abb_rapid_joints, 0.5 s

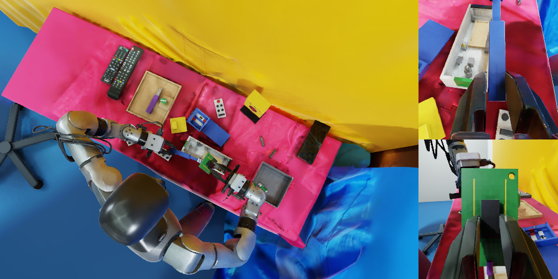R joints -37 -44 43 25 61 -32 81, 229 -53 143, -8 99 8, 100 8 -2, 15. L joints -77 89 -124 -19 -50 -34 -11, 189 90 82, 27 -83 -48, -95 -30 -2, 16. Camera 184 -74 1131, 11 8 -99, 62 -78 0
T_ROB_R: MoveAbsJ [-37.5,-44.1,43.2,25.2,61.0,-32.4,81.1], vmax, fine, tool0;
T_ROB_R: g_MoveTo 15.5;
T_ROB_L: MoveAbsJ [-76.7,88.9,-123.8,-18.8,-50.3,-33.9,-11.2], vmax, fine, tool0;
T_ROB_L: g_MoveTo 15.6;

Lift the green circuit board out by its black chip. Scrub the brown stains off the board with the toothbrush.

T_ROB_R: g_MoveTo 0.0;
T_ROB_L: MoveAbsJ [-80.4,83.5,-124.0,-23.9,-48.7,-19.4,-7.4], vmax, fine, tool0;
T_ROB_L: g_MoveTo 0.0;
